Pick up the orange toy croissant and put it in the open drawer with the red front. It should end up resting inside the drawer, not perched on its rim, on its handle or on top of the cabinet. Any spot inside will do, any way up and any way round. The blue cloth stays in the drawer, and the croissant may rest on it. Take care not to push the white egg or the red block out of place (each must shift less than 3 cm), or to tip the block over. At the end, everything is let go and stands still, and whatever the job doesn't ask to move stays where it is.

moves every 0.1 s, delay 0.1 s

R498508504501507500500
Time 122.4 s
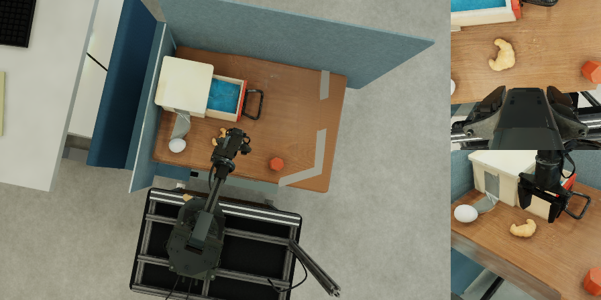C586 R504708268502600496404503529056

R497515510503514500500
R497518509502514500500
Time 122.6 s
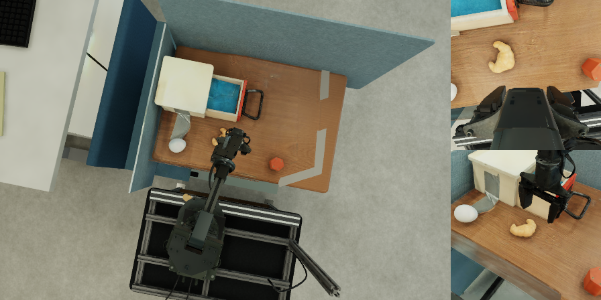C586 R504709269502600497407503537056

R497518506501512501500
R497514506502509501500
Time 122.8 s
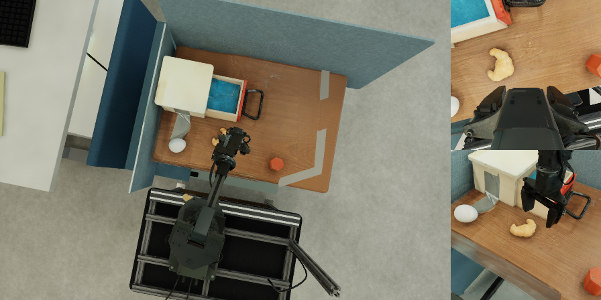C586 R504713270502600497412503547056

R497509505502505501500
R497508505502504500500
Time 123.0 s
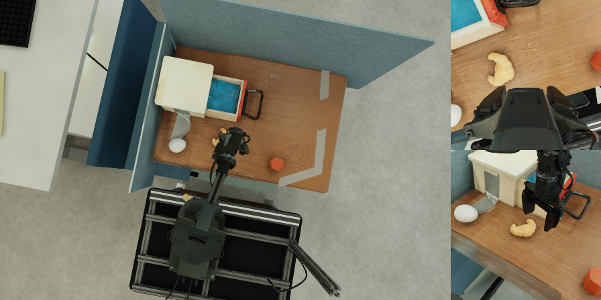C586 R504716270501600498415502553056

R497508505502505500500
R497509504501505501500
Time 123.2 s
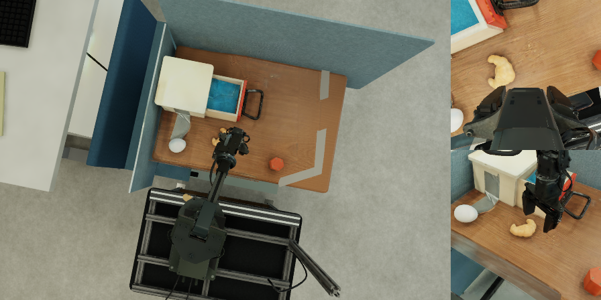C586 R504717271501600498417502556056

R498509504501505501500
R497508505502505500500
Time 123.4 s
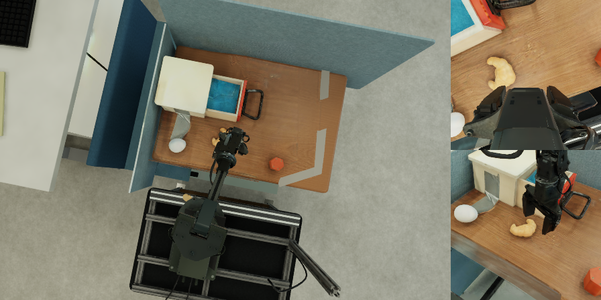C586 R504718271501600498419502559056

R497508504502505500500
R497505504
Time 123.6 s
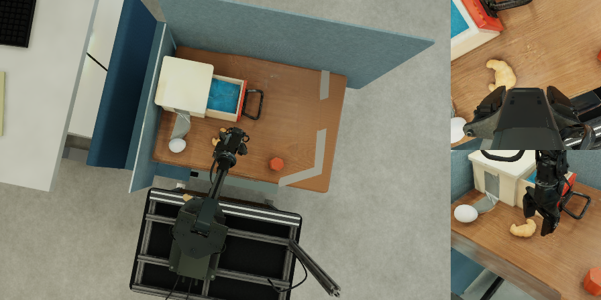C586 R504719271501600499422501562056

R498502503
R498501503
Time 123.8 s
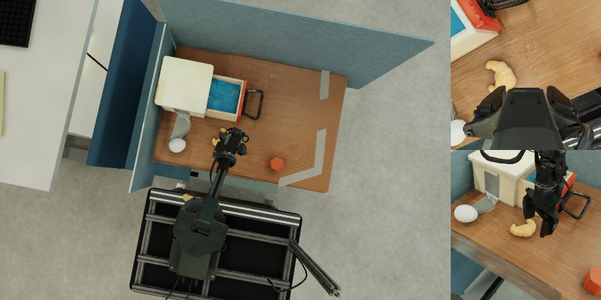C586 R504720271501600499423501563056

R498501503
R498501504
R498501504
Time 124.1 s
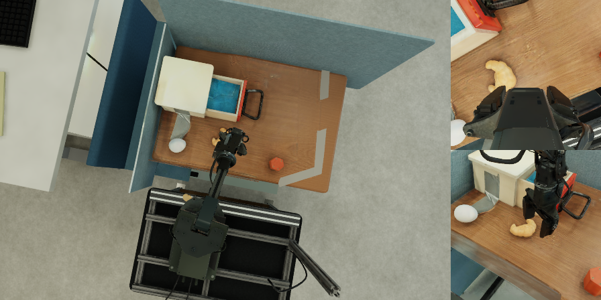C586 R504720271501600499423501563056

R499501503
hold
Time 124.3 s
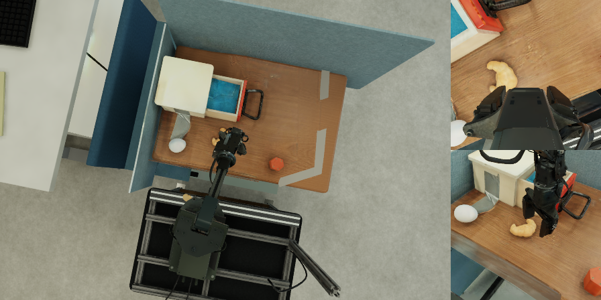C586 R503720272501600499422501563056

hold
hold
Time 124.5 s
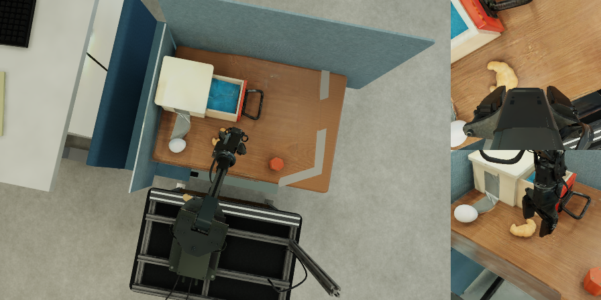C586 R503721272501600499422501563056

hold
R498500502
R496501504
R495502504
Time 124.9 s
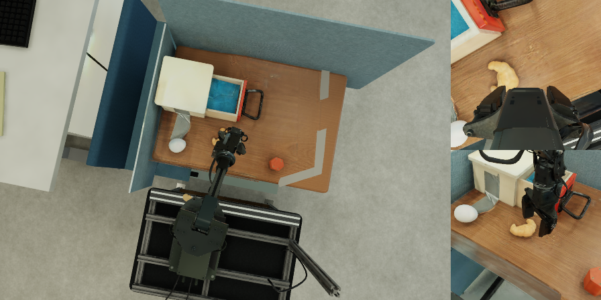C586 R503721272501600499423501563056

R495502504
R495501505
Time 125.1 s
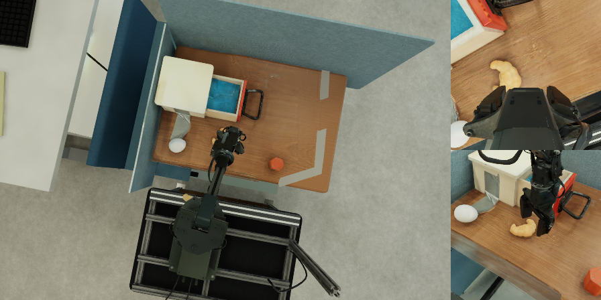C586 R501722272500600499423501563056

R496500505
R496501505
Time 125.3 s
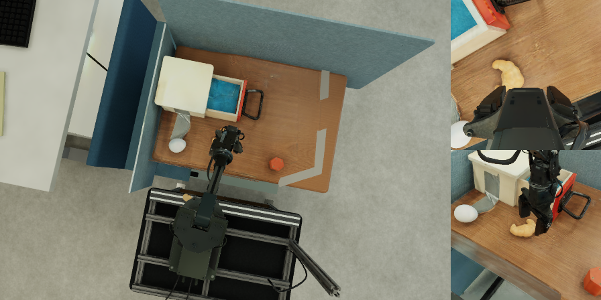C586 R500722273500600499423501563056

R496501506
R496501505
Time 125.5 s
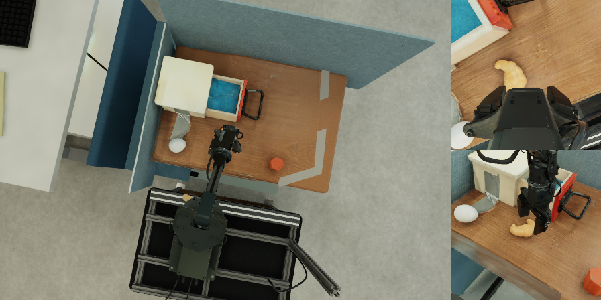C586 R500722274500600499423501564056

R496501506
R495502506
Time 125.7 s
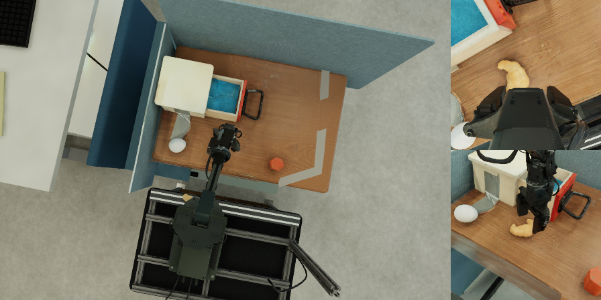C586 R499723274500600499423501564056

R496501505
R497502504
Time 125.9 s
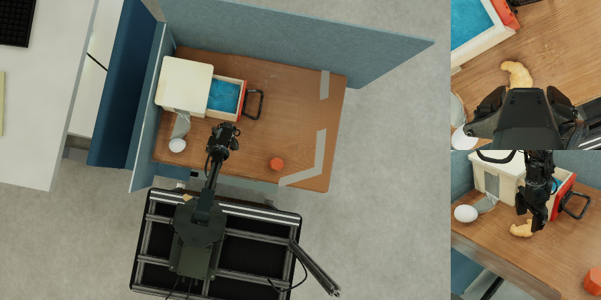C586 R498723275500600499423501564056

R497503505
R497503505
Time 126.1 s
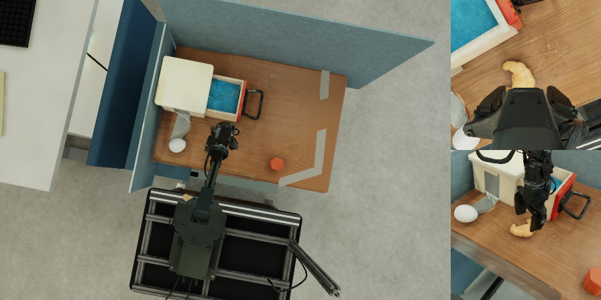C586 R497724276500600499423501564056

R499504504
R500505502
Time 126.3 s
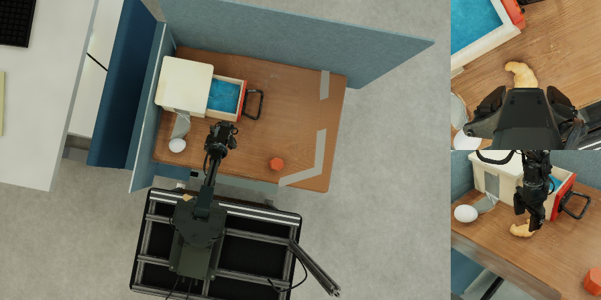C586 R496725277500600499423501563056

R500505501
R500505500
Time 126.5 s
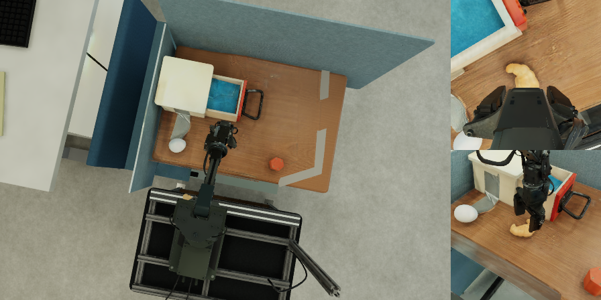C586 R496726277500600499423501563056

R500507500
R500506500
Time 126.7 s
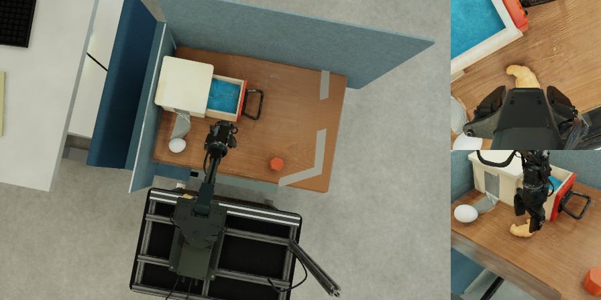C586 R496727278500600500423500563056

R501506499
R501507500
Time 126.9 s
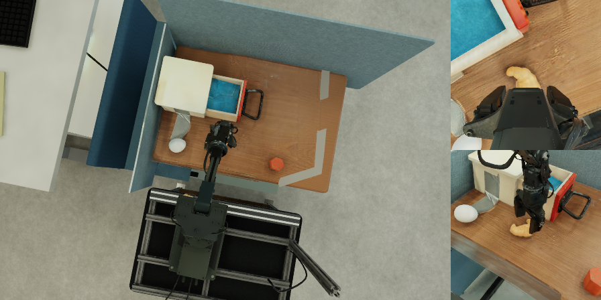C586 R496728278500600500423500563056

R500506499
R500508498
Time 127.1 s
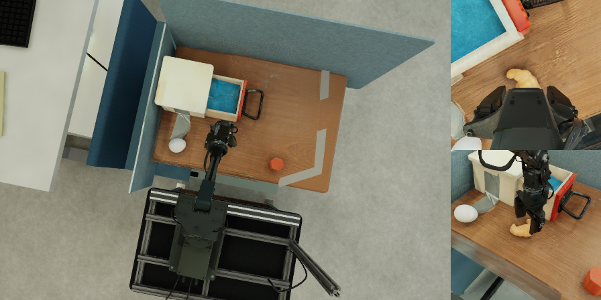C586 R497729278501600501423500563056

R500508498
R500507498
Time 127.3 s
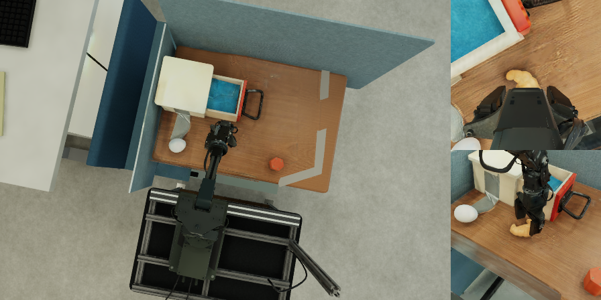C586 R497730278501600501423500563056

R500507498
R500507498
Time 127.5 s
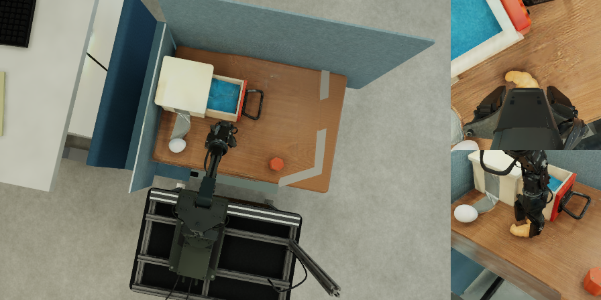C586 R497731278501600501423500563056

R500507497
R500507498
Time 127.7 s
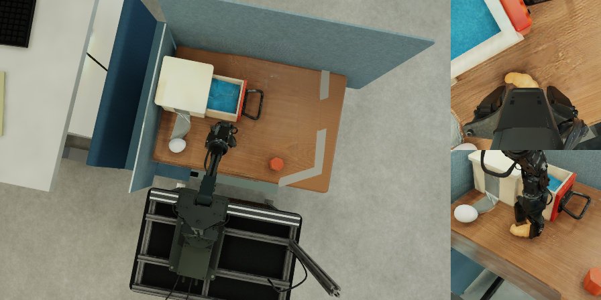C586 R497733278501600501423500563056

R500507498
R500507498
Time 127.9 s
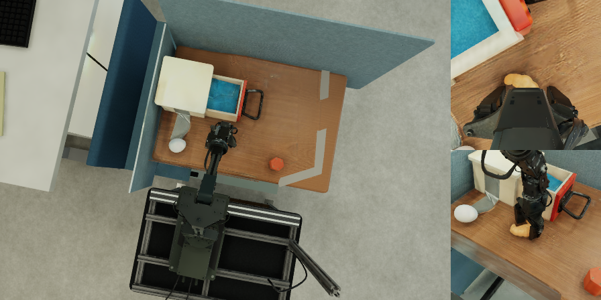C586 R497734278501600501423500563056

R500507498
R500500500
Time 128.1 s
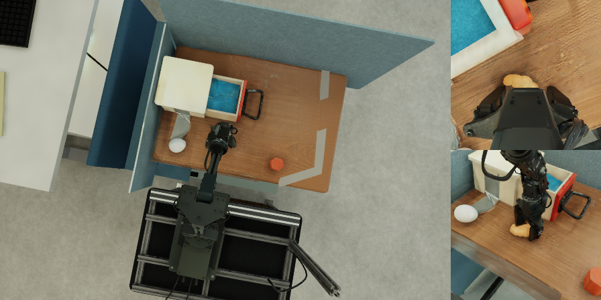C586 R497735278501600501423500563056

R500500500
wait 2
R500500499
R500498499
R500498499500500500460
R500499499500500500460
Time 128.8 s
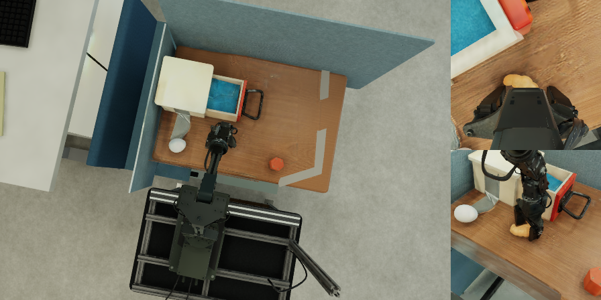C586 R497735278501600501423500563049

R500500499499500500460
R500499499500500500465
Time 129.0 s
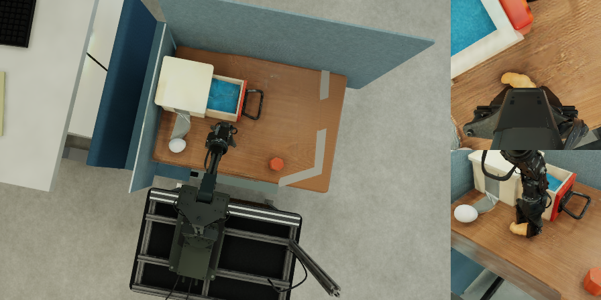C586 R496735278501600501423500563035

R500499500500500500466
R500499499499500500466
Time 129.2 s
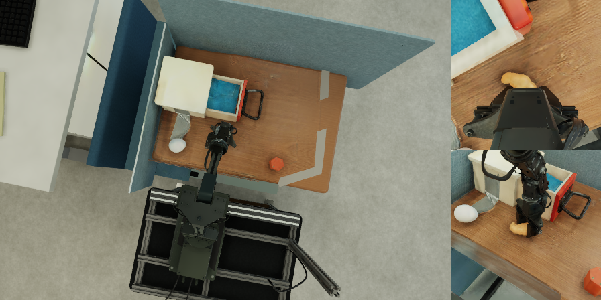C586 R496735278501600501423500564035

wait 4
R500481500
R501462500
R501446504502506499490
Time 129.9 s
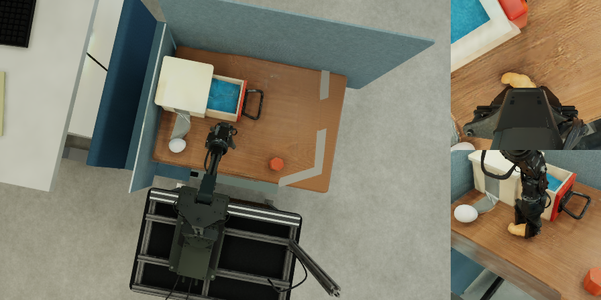C586 R496732276499600496423502564034

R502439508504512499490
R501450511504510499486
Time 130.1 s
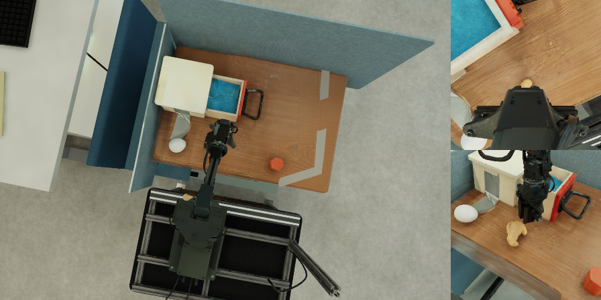C586 R496721277499600497428502570007

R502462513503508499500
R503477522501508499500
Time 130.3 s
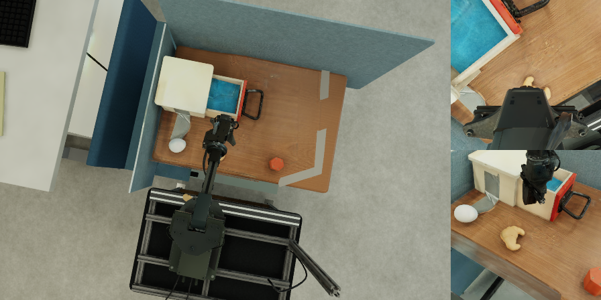C586 R496712279499600498434500575000

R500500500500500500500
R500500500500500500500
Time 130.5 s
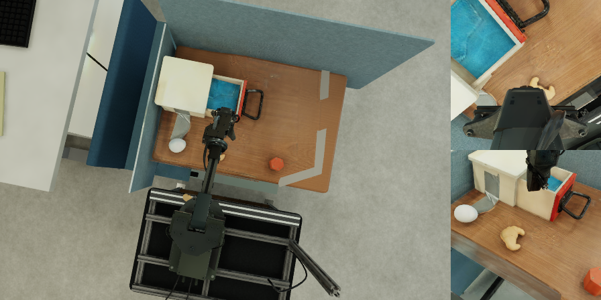C586 R496707283499600500438499578000

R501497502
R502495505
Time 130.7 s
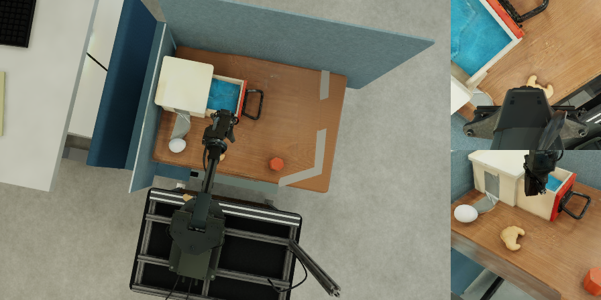C586 R496708282499600499438500578000

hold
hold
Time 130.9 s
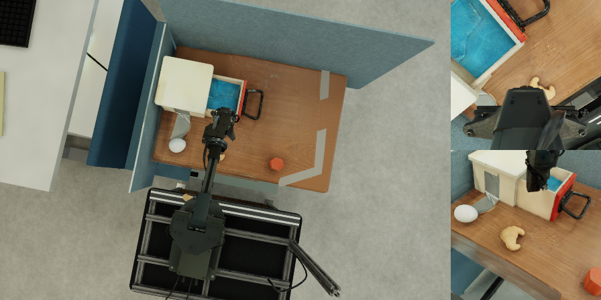C586 R496707283499600500438499578000

R498503497500492500540
R496508494500483499540
R494510493500480499540
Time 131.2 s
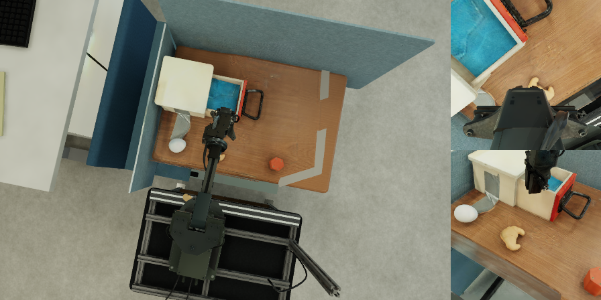C586 R496708282499600499433500574021

R493511493501481499525
R493511493501480499512
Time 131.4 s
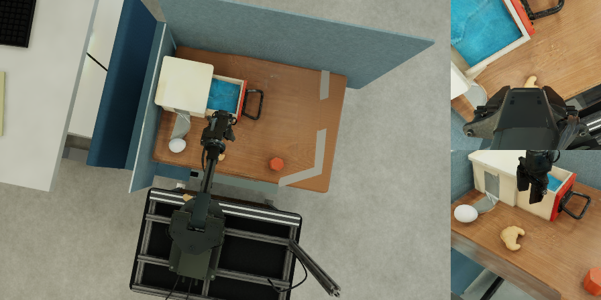C586 R494711280499600498423500563048

R494510493501480500500
R495510494501480500500
